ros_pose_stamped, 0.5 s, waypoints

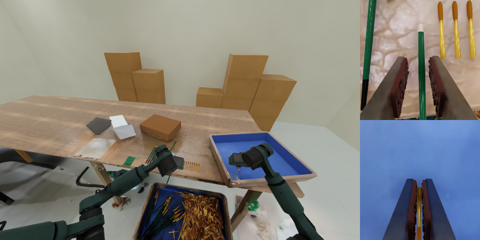R 589 -346 25, 42 -6 -90, -13 -99 0, 3. L 594 42 14, 41 -11 -90, -26 -97 0, 17. Base. Camera 154 0 611, 85 0 -53, 0 -100 0
right_pose: {position: {x: 0.5894, y: -0.3457, z: 0.0249}, orientation: {x: 0.973, y: -0.064, z: 0.219, w: 0.015}}
right_gripper: {position: 0.0034}
left_pose: {position: {x: 0.5939, y: 0.0418, z: 0.0145}, orientation: {x: 0.967, y: -0.128, z: 0.217, w: 0.026}}
left_gripper: {position: 0.0168}
base: {forward: 0.0000, left: 0.0000, turn_left: 0.000}

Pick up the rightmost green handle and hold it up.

right_pose: {position: {x: 0.5870, y: -0.3458, z: 0.0279}, orientation: {x: 0.975, y: -0.064, z: 0.214, w: 0.016}}
right_gripper: {position: 0.0192}
left_pose: {position: {x: 0.5912, y: 0.0438, z: 0.0187}, orientation: {x: 0.968, y: -0.128, z: 0.212, w: 0.023}}
left_gripper: {position: 0.0000}
base: {forward: -0.0002, left: -0.0001, turn_left: 0.000}
